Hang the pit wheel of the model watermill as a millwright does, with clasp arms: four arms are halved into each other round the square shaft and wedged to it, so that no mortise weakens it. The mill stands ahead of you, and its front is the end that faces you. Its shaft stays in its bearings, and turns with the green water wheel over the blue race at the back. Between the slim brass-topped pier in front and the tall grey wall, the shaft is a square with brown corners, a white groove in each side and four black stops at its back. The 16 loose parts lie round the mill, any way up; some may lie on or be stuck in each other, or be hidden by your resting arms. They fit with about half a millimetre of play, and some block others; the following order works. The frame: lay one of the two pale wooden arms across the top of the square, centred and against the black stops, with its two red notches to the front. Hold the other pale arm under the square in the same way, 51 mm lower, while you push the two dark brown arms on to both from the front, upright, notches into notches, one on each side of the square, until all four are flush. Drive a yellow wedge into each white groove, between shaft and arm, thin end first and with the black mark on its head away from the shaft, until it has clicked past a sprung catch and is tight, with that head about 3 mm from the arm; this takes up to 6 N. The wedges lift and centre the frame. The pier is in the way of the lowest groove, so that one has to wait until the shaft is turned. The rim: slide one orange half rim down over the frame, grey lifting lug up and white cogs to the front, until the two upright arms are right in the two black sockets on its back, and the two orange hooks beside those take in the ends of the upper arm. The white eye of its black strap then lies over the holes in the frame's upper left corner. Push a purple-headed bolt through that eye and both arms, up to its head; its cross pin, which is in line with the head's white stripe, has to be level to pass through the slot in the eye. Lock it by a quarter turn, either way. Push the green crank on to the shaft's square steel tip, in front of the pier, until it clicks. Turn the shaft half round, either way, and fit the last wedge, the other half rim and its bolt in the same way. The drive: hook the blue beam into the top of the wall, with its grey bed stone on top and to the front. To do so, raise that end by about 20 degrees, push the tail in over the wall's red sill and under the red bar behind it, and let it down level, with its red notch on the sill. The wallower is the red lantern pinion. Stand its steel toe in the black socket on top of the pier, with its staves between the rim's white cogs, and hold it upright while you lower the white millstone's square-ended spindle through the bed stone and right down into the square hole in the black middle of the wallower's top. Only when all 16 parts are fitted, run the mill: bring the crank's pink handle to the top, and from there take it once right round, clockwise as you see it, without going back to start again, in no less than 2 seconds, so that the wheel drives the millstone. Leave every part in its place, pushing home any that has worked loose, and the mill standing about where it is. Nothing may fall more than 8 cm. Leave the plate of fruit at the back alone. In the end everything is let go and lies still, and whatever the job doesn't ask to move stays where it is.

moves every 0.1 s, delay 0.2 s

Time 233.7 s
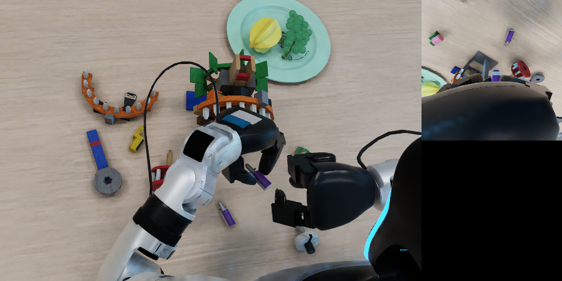C563 R555639295471588537422501437022e627599279 L547646304540578452577500564014e501635262

R497498499
R498498498
R497498498
R497498498
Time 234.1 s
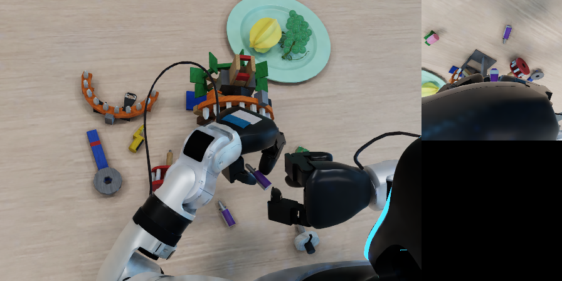C563 R555639296470588537422500438022e627601279 L547646304540578452577500564014e501635262

R498498498
R499499499
hold
hold
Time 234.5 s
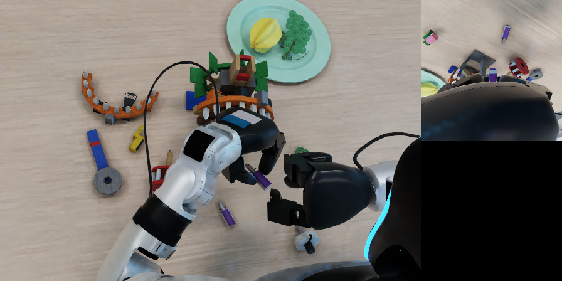C563 R554639295470588537422499438022e627601279 L547646304540578452577500564014e501635262

hold
R498506503
R496511505
R496513506
R498513506
R499511505
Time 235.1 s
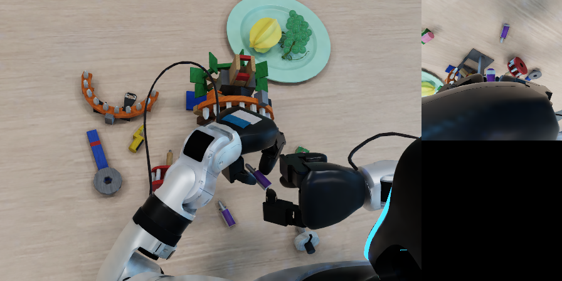C563 R553641296469587537422499437022e626603280 L547646304540578452577500564014e501635262

R499510505
R499508504501500499500
R499507503
R499507503
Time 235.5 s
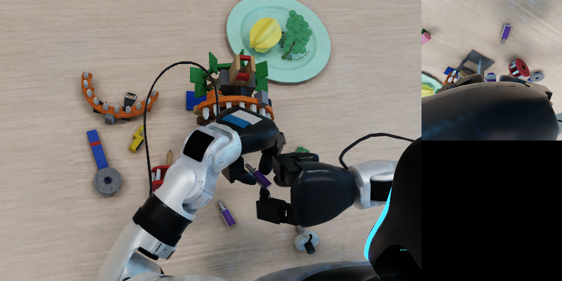C563 R552644298469587537422500437022e624605281 L547646304540578452577500564014e501635262

R500506502
R500504502
R501502501
hold
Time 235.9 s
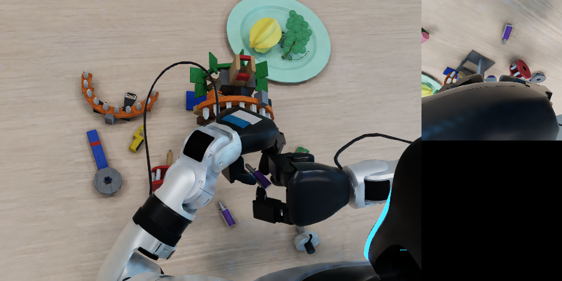C563 R551646298469587538423500437022e623606282 L547646304540578452577500564014e501635262

R501501500500500500476
R501501501500500500476
R501501501500501500485
R500501500500501500490
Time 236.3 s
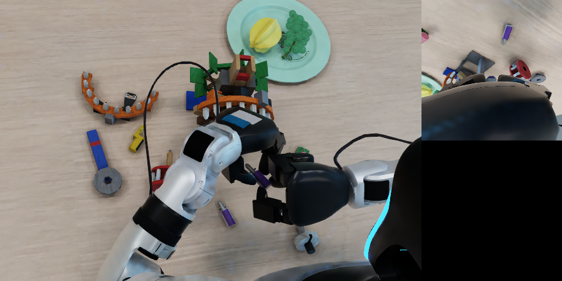C563 R551646298469587538423500437014e623607282 L547646304540578452577500564014e501635262

R500501500500501499490
R500500500500500499490
R500500500
hold
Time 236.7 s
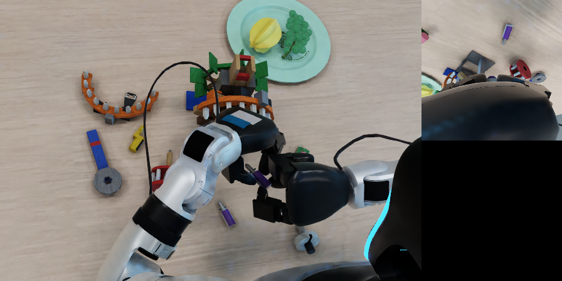C563 R551646298469587538422500437013e623607281 L547646304540578452577500564014e501635262

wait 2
L500499500500500500516
L500499500500500500516
L498494504500500500512
L495490507500500500508
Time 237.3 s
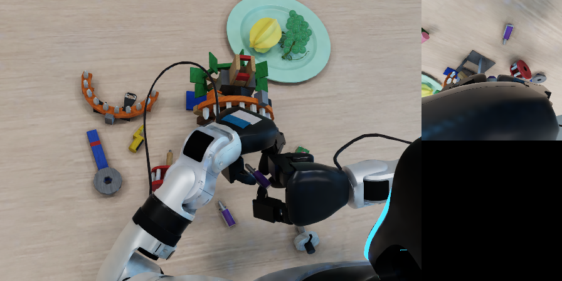C563 R552647298470588538423501437013e623607282 L547646304540578452577500564017e501635263

L490481512500500499507
L486477515499499500506
L476481514499499500506
L466488510498499500505
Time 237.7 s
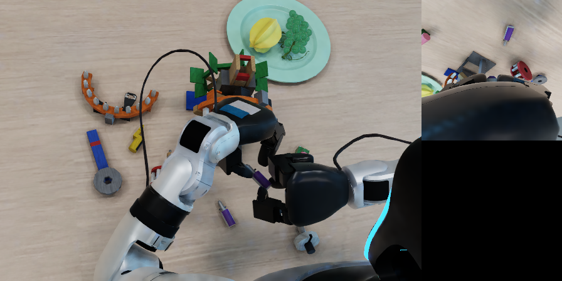C563 R552647298470588538423501437013e623607282 L545640307540579453577499564019e499633265

L460492507499500499505
L459494505499500499505
L459496504500500499505
L458497503500500499505
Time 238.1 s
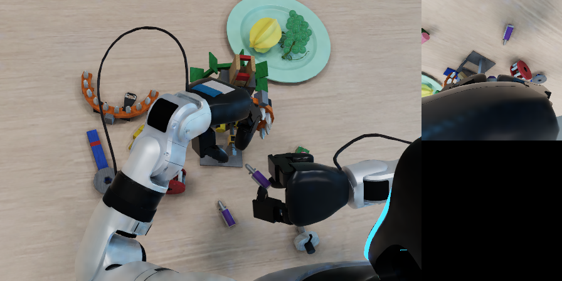C563 R551646298470587538423501437013e623607282 L532637310539579453577500564020e493629266

L472498502
R500499501500504504490 L472498502
R499497502500509507490 L467498503
R499495503500512509490 L458498504
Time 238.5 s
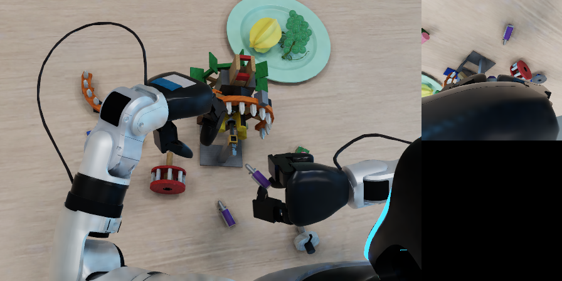C563 R551646298469587538422500438013e624607281 L521637310539579453577500564020e488626263

R499495503501508506490 L471498503
R497497506501507506490 L471497502
R494500509501509507490 L466496503
R492502511501511508490 L457495504
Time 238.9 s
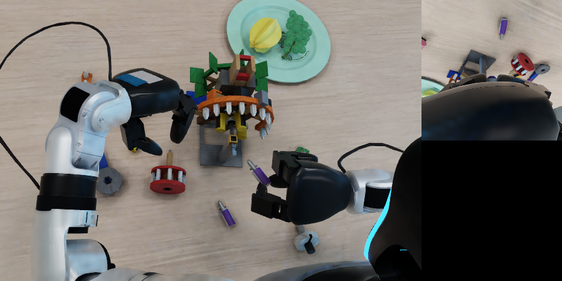C563 R551645299466585540415491447013e624610279 L509637310539578452577501564020e484622263

R496502509502508505490 L470495504
R493504513502510507490 L485496502
R488506518501514510490 L495497501
R484508523501518513490 L497496501
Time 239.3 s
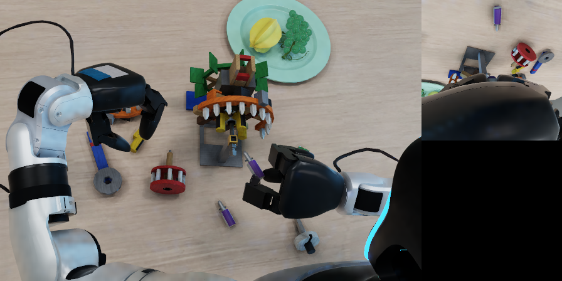C563 R548646303464582544411483458013e622615278 L499637311539578451577501564020e483619264

R488507524502517511490 L497496501
R493505518502512507490 L497496501
R495504515502511507490 L498498501
R494503512501510507490 L499499501
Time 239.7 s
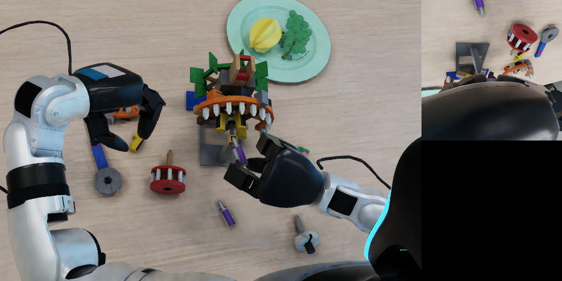C563 R542649310461577550408469475013e616623276 L499637311540578452577500564020e482619264

R493502511501510507490
R496502510501508505490
R497501508501507505490
R497501507501507506490
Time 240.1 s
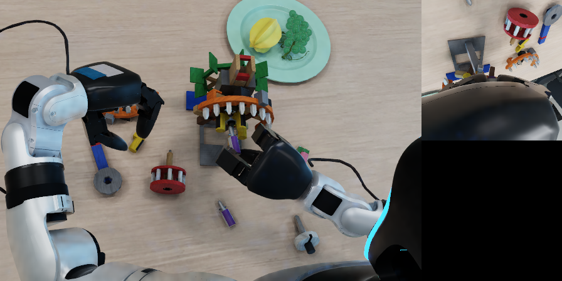C563 R540650314461574555409461488013e611628275 L499636311540578452577500564020e482619264

R496500506501507506490
R497500506502508506490
R497499504502506505490
R498499502502503502490
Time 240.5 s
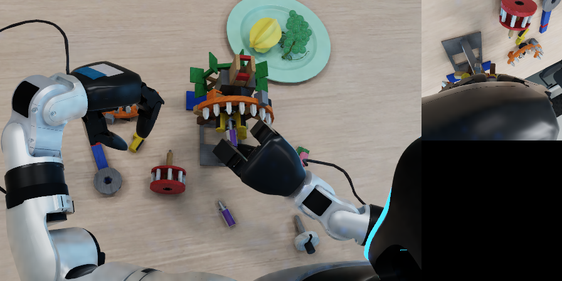C563 R539650317461572558411455496013e608630274 L499636311540578452577500564020e482619264

R498498499
R498499497
R497499497
R497499497
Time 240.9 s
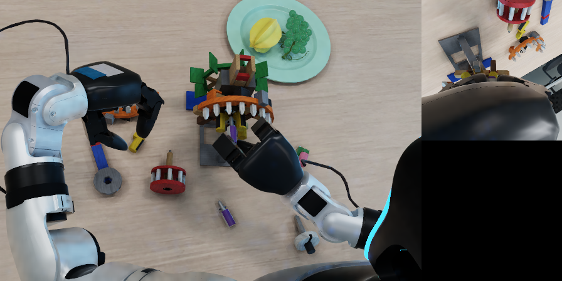C563 R539650318462571560412453499013e607631273 L499636311540578452577500564020e482619264

R498499497
R498500498
R498500498
hold
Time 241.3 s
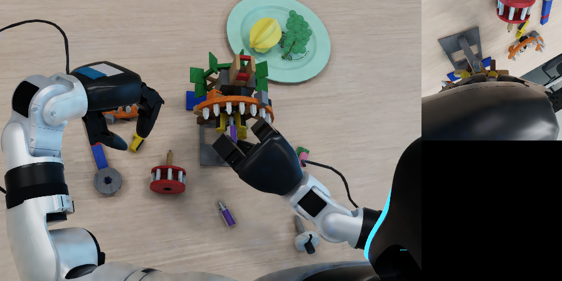C563 R539650318462570561412453498013e607631273 L499636311540578452577500564020e482619264

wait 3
R500501504
R500501508501500501490
R500501509
R502500507
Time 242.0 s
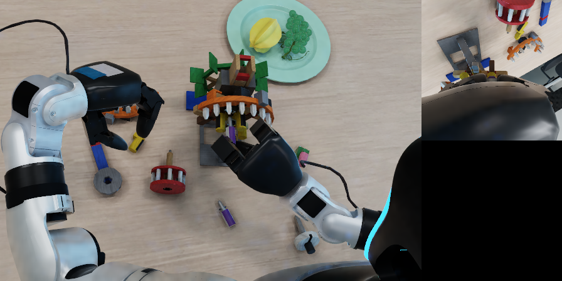C563 R538650318461569561412453497013e606631273 L499636311540578452577500564020e482619264

R502500504
R501499506
R502500509
R501499510
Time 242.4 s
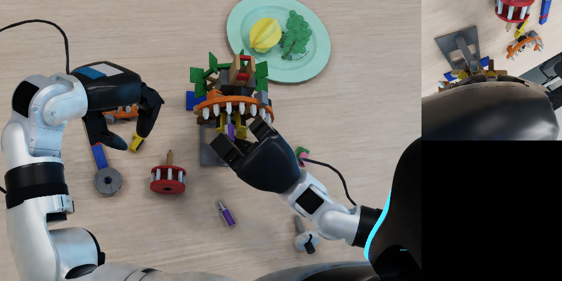C563 R538651319461569561412453497013e606631274 L499636311540578452577500564020e482619264

R501499510
R501499510
R502499511
R503500509
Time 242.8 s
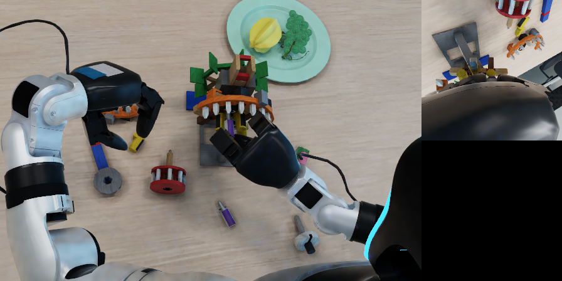C563 R538650321460569561412453496013e605631275 L499636311540578452577500564020e482619264

R502500506
R501500504
R501500504
R501499503
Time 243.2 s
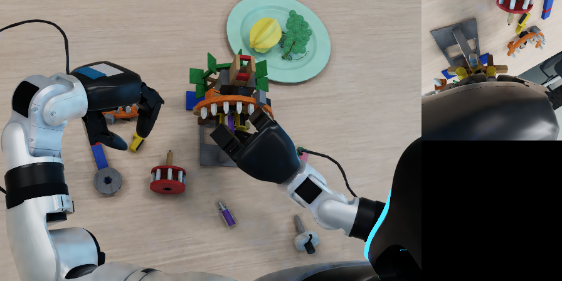C563 R538651323461569561412453496013e605631276 L499636311540578452577500564020e482619264

R501499503
R501500502
hold
hold
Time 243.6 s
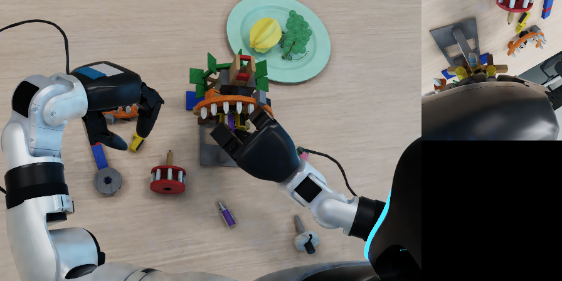C563 R538650323461569561412453497013e605631276 L499636311540578452577500564020e482619264

hold
R501500504500501498490
R500500506500501497490
R500500507500500496490
R500500507500500496490
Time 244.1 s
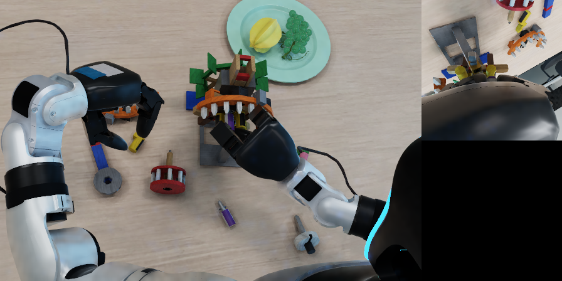C563 R538650324462570561411454497013e604630276 L499636311540578452577500564020e482619264

R500500505
R501500504
R502500503
R502500503
